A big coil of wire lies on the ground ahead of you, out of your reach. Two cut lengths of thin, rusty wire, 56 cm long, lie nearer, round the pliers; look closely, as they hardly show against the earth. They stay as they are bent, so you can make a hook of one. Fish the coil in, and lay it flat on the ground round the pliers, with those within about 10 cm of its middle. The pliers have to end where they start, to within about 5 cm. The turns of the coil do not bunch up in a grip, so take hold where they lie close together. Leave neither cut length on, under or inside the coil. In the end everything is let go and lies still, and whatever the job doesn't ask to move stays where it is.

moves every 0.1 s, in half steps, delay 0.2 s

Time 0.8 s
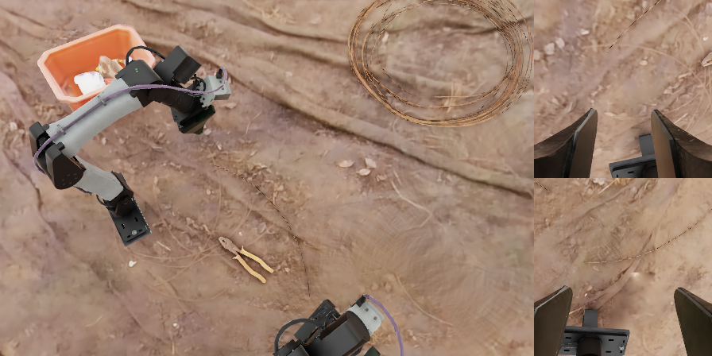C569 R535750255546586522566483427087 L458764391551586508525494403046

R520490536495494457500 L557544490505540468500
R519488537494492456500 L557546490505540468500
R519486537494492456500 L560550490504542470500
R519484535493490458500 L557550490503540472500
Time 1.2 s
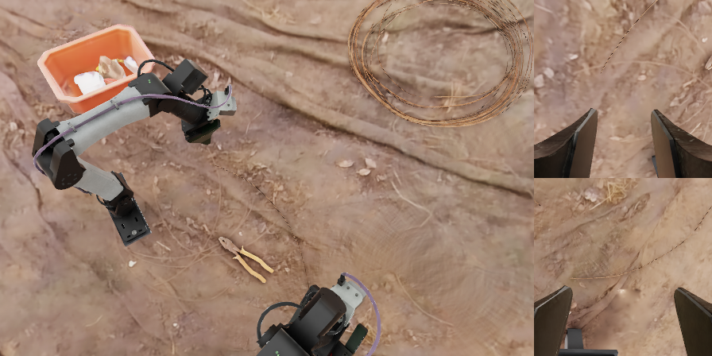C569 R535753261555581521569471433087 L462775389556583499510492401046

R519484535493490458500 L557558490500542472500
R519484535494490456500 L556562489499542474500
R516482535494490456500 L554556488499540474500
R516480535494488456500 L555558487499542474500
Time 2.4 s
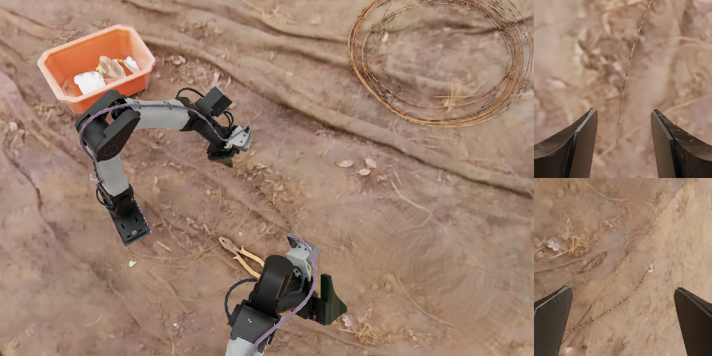C569 R535761281580553527560429463087 L478813385564569466458494409046

R511488532495494469500 L539536482497528477500
R511484528498496473500 L533524487498520480500
R512482523500498477500 L532516494498514480500
R509486524499498478500 L527520493496512484500
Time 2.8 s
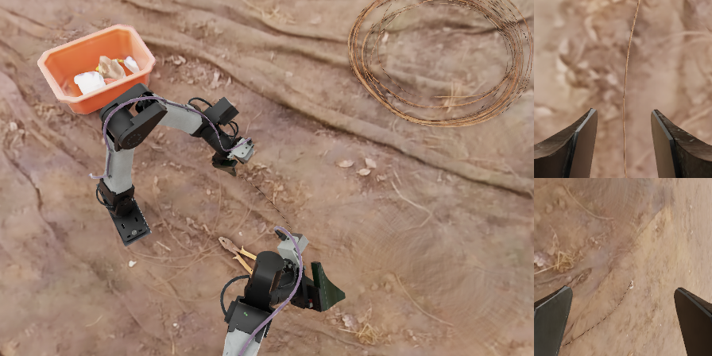C569 R535763287584544531553420471087 L480825383561566457446495416046

R505490522498498480500 L522522490496510488500
R504492516499498483500 L520516491496508488500
R504490512499498486500 L520510491496508488500
R504488509499500486500 L516510489495506490500
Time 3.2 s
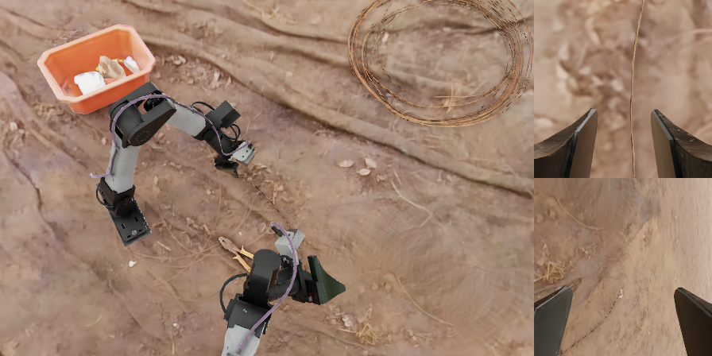C569 R536763290586539534548416475087 L481830384562565456444497417046

R504492509501500487500 L514512485492506490500
R501494510500500488500 L510512483491506492500
R502496508500500488500 L509512482490506494500
R503492507501502491500 L507508481491506495500
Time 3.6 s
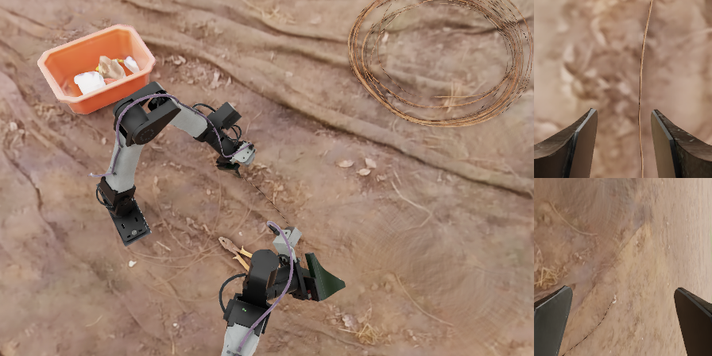C569 R536763292587535535545414477087 L483832385563564457444500417046

R502492504501502491500 L507502481491506495500
R502492501501504494500 L507498481491506495500
R502492501501504494500 L505498480491506495500
R502494501501504494500 L504498481491506495500
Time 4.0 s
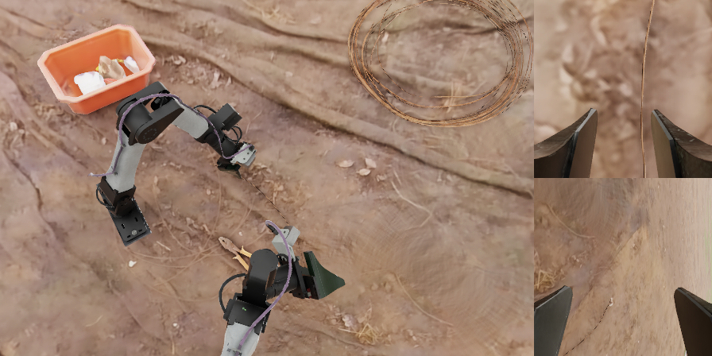C569 R536763293587534536543413478087 L483834385564564457443500418046

R502494501 L502498480490506497500
L501498482490506497500
L501500487492504498500
L501498491
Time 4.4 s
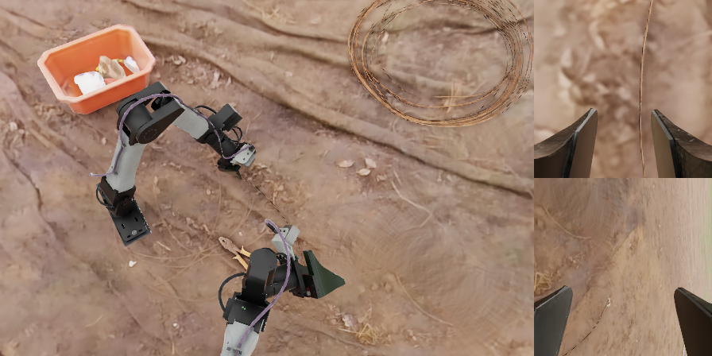C569 R536762293588531535541412477087 L483834384564562455442500418046

L500498496
hold
hold
hold
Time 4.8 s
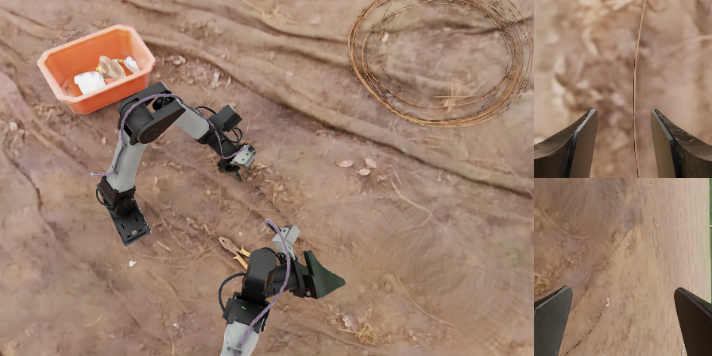C569 R537762293589530535540411476087 L483834382564560452441499419046

hold
L503502499
L502504497
L502508492
L502512489
L501514491
L498516492
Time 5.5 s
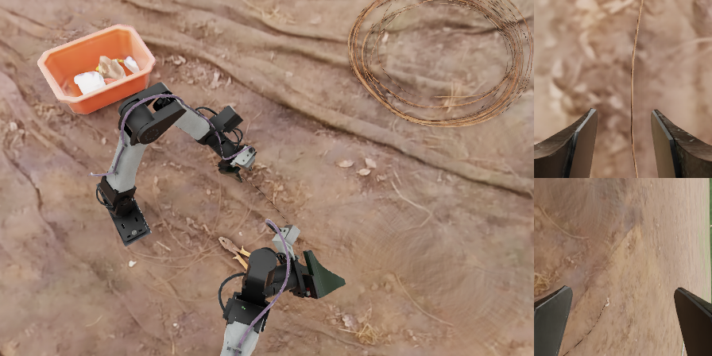C569 R537762293589530535540411476087 L484834381564560452440499420046

L495520490501494503500
L494518491501494503500
L494520494501494503500
L497522501501494503500
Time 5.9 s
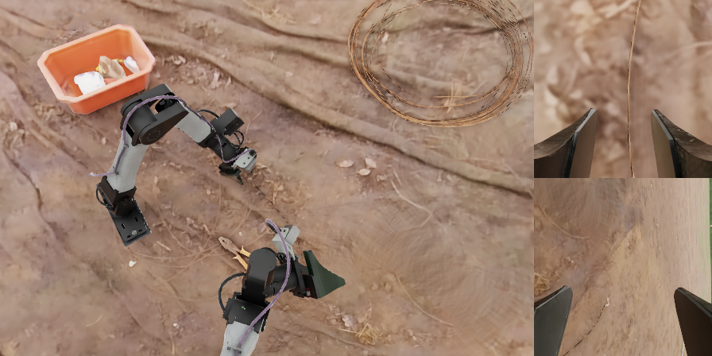C569 R537762293589530535540411476087 L484835379564560451440499420046

L496520502502494501500
L495522501501494503500
L496522502503494502500
L496518502503494502500
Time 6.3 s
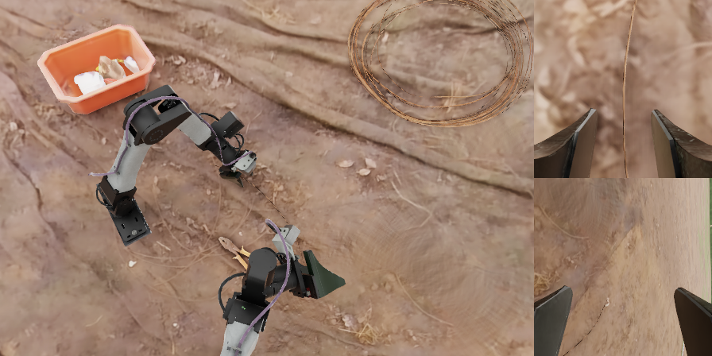C569 R537762293589530535540411476087 L484837378564559451440498420046

L496520502502494504500
L495522504502494504500
L494522506502494504500
L494518506502494504500
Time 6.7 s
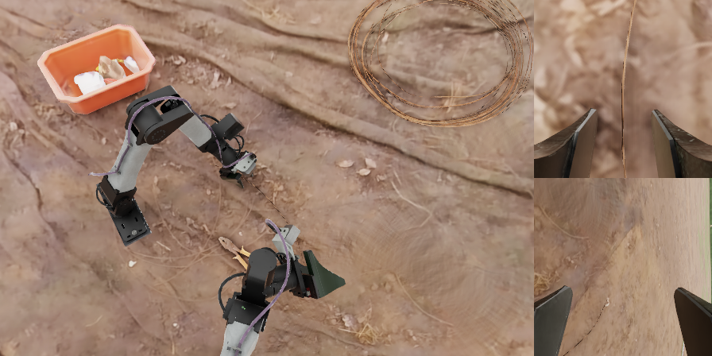C569 R537762293589530535540411476087 L485839378564559451440499420046

L500500500500500500500
hold
hold
hold
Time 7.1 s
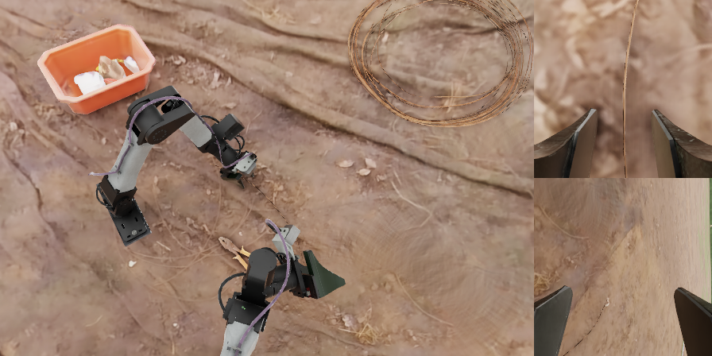C569 R537762293589530535540411476087 L485839378565558451440499420046

L500500500500500500460
L500500500500500500460
L501500503500500500472
L501500503
L501500503
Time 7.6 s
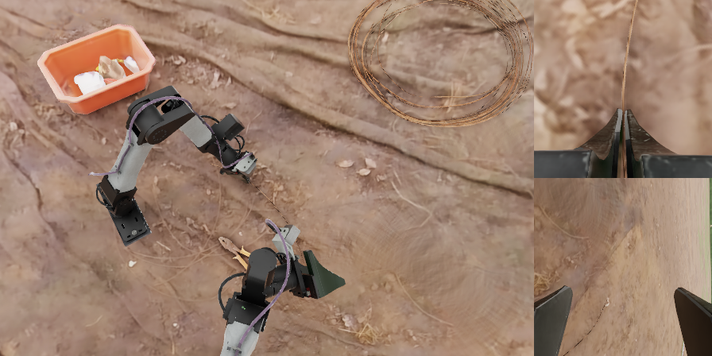C569 R537762293589530535540411476087 L485839378565558451440499420002

hold
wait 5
R515512509497494493500 L500472500
R532522517494486487500 L499444497
R546526528494482480500 L501414498500494500500
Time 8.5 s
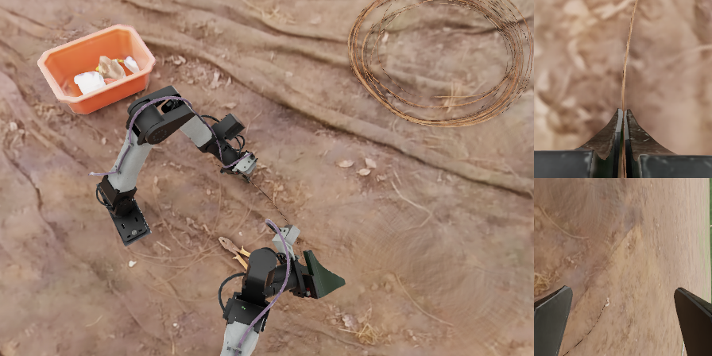C569 R537762293589531535540411477087 L485839378565558451440499420001

R559514534497478475500 L508388502504488498500
R561496542504476470500 L509380505504482498500
R547478538509480473500 L497416498501482503500
R553478544510476468500 L497438486497472510500
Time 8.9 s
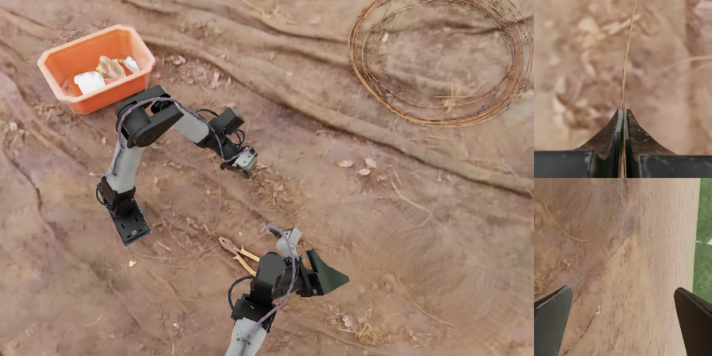C569 R542773295587531539537408491087 L487828379567557452441502419001

R561482549507472465500 L502448480494460513500
R559484541508476467500 L507452481495462511500
R561490542506472464500 L526438492501454503500
R560480548508468460500 L537430504504448498500
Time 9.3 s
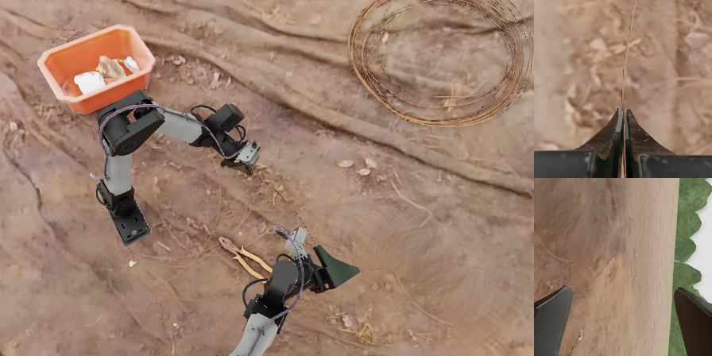C569 R548776300585525546530405496087 L488818377569557457447499415001

R556474543508470463500 L533440508504452498500
R556478546509474466500 L536436510505452496500
R558470554513474463500 L536434515506450494500
R563474562515476464500 L540430515509448494500
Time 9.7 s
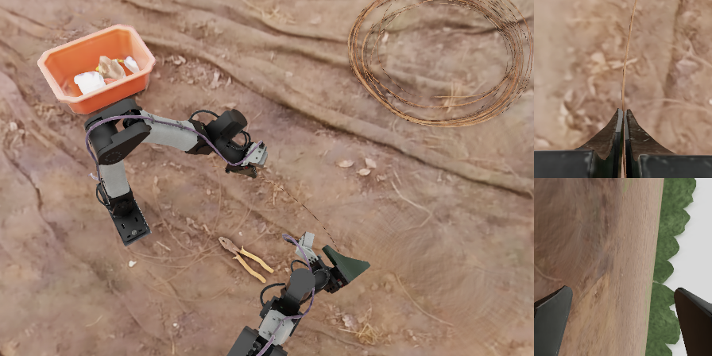C569 R558786304580521556520402507087 L493810372573560468463496407001

R564484560514482469500 L548416513509446489500
R559488557517486473500 L552408518510444487500
R552484553518490478500 L554406523508444486500
R553490551519494481500 L540420527508456486500
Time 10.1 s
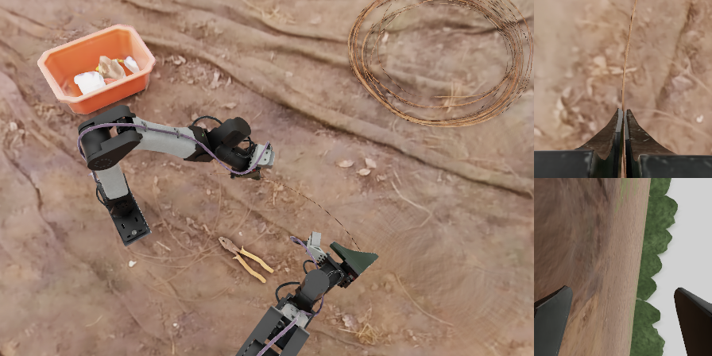C569 R566794311576516563512401511087 L496806369575564482480495402001

R559496550517498484500 L522442530506466490500
R556492543517498484500 L510456530506476490500
R560492544516500486500 L508458526506480490500
R565490547514500488500 L512456523506484487500
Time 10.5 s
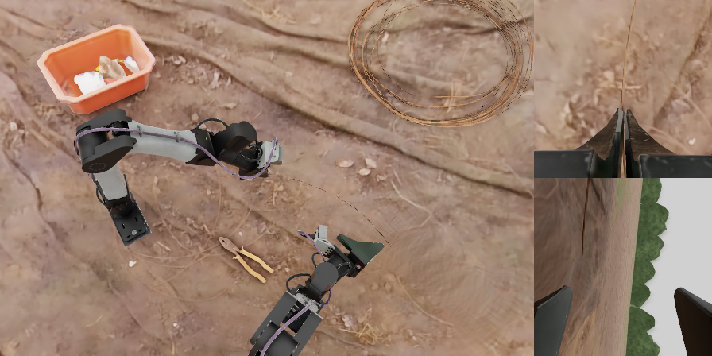C569 R572801319574512566508401510087 L501801370577563493494497400001

R574482552513500489500 L513454522506486487500
R570482550510500492500 L513458517506490487500
R551486531506500494500 L512468514506492490500
R545490525 L511482509504496493500
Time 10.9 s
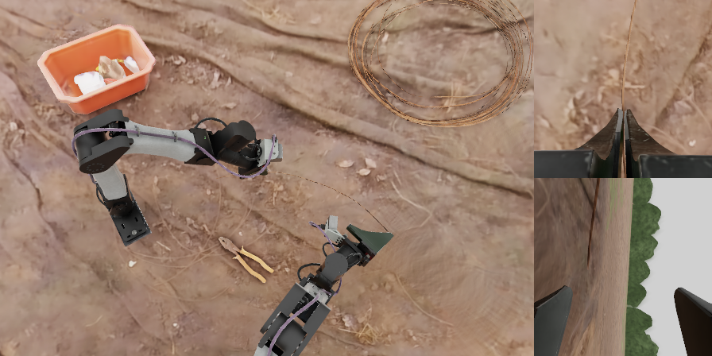C569 R581803327574507566505400505087 L501798371578563498499498400001

R542496523 L509492505
R545494525 L508494502
R537492516 L507494500
R533492511 L507496500
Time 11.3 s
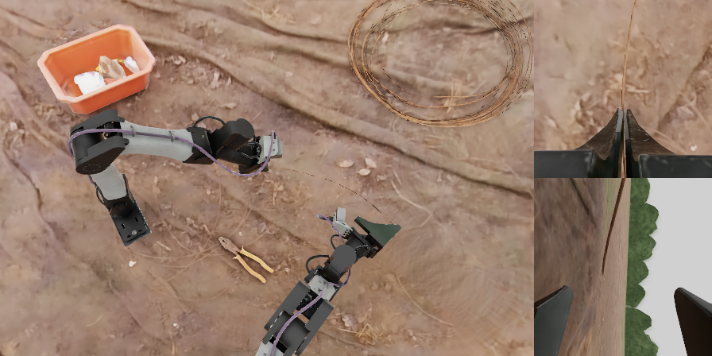C569 R586803332574506567504400504087 L502796373579561501501500400001

R532492510 L505496499
R534490514 L503498499
R533488511
R533486511
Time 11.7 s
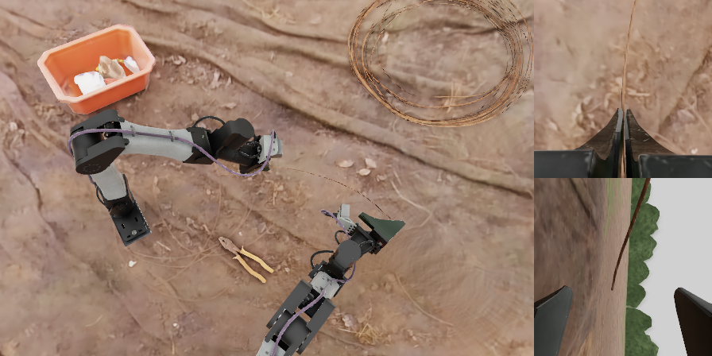C569 R588803335574506567504400505087 L502795373580560501501500400001

R532488510
R530488509
R526488504
R523488500
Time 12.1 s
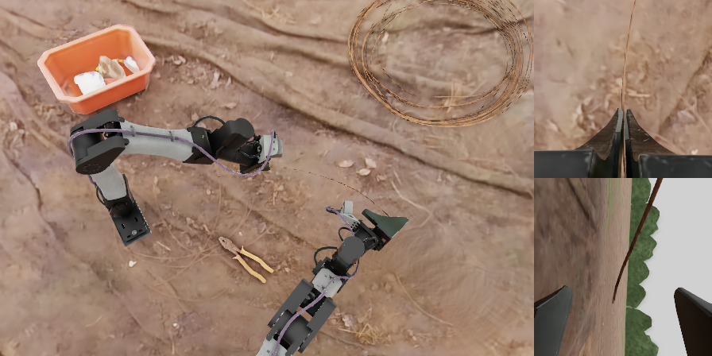C569 R591803337574506567504400505087 L503795373580560501501500400001

R520486498
R520484498505500496500
R520484498505500496500
R520484498505500496500
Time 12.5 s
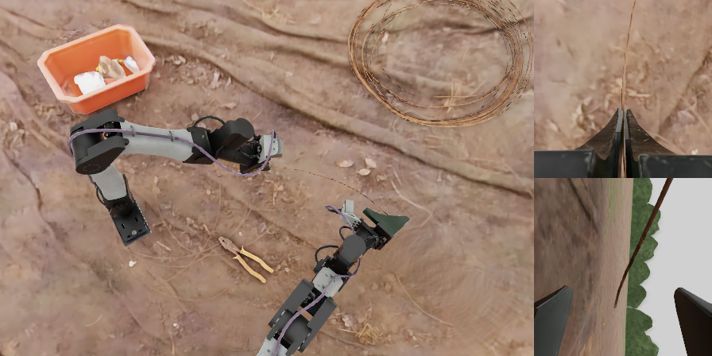C569 R591804337574507567505400505087 L503795373580560501501500400001

R518484497505502496500
R511490497
R502496501
hold
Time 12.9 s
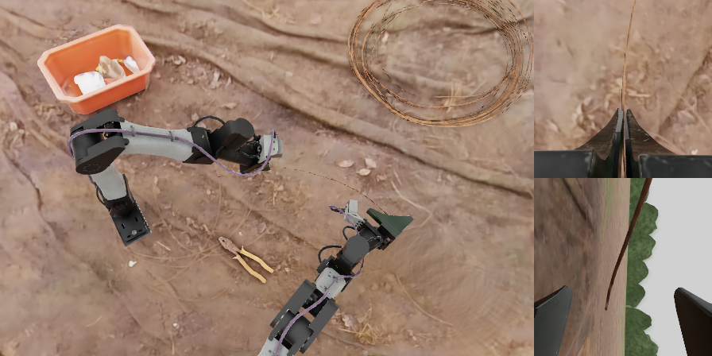C569 R594802337575505566504400504087 L503795373580560501501500400001

R498498503
R498496503
R498494503
R497494501
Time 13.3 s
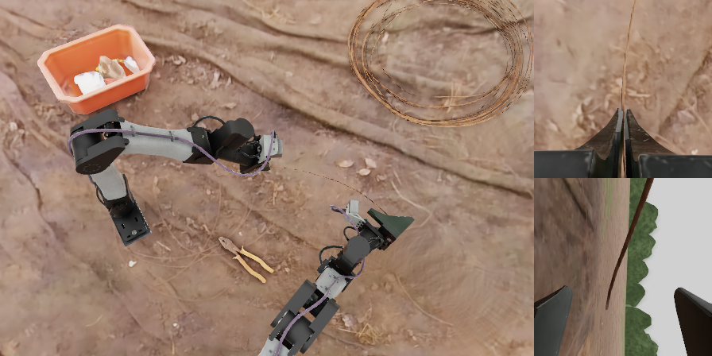C569 R594803337575505566504400504087 L503795373580560501501500400001

R497496501
R497496501
R497496501
R500496500
R500496500
hold
R500496500
R500496500
R501496498
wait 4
R495502509500500500460
R490508513500500500460
R493508512500500500473
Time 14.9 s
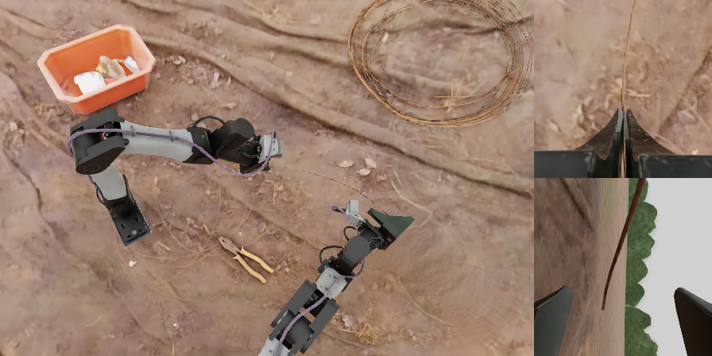C569 R594802337575505566503400503080 L503795373580560501501500400001

R490510517
R487512518
R487514518
R487514518
